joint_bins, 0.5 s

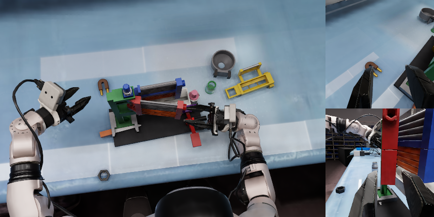R joints -29 -19 5 38 40 -20 85, 292 -51 148, 18 94 29, 98 -19 0, 28. L joints -47 73 -36 27 -61 20 -51, 371 225 158, 59 -64 -50, -68 -73 13, 39. Camera 86 37 952, 28 -3 -96, -10 -100 0

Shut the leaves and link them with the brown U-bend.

128 128 128 128 128 128 128 86 126 99 118 116 128 164 211 144
